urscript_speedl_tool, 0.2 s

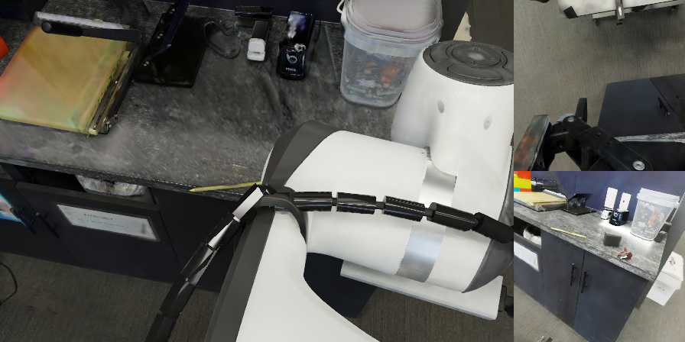R 175 557 211, 6 99 -10, -94 9 34, 88. Camera 1110, 0 83 56, 100 0 0

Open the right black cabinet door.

speedl(in_tool([-0.174, 0.054, 0.166, 0.02, -0.22, -0.16]), a=5)
rq_move(0)
